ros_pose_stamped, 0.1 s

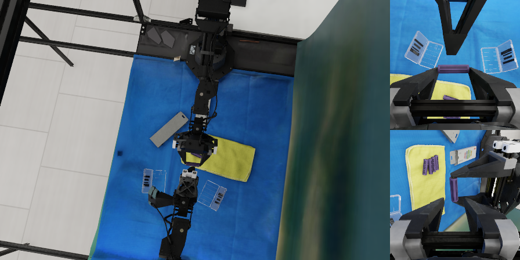R 1 -44 212, 0 76 -65, -1 65 76, 31. L 1 -2 189, 0 -76 -65, -100 -1 2, 48. Camera 25 -94 1302, -3 18 -98, 99 16 0
right_pose: {position: {x: 0.0008, y: -0.0445, z: 0.2119}, orientation: {x: -0.004, y: 0.908, z: 0.420, w: 0.002}}
right_gripper: {position: 0.0306}
left_pose: {position: {x: 0.0009, y: -0.0021, z: 0.1893}, orientation: {x: 0.649, y: -0.636, z: 0.292, w: 0.298}}
left_gripper: {position: 0.0482}

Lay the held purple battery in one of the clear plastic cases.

right_pose: {position: {x: -0.0002, y: -0.0445, z: 0.2148}, orientation: {x: -0.007, y: 0.906, z: 0.424, w: 0.001}}
right_gripper: {position: 0.0298}
left_pose: {position: {x: -0.0002, y: -0.0024, z: 0.1913}, orientation: {x: 0.647, y: -0.636, z: 0.294, w: 0.299}}
left_gripper: {position: 0.0418}
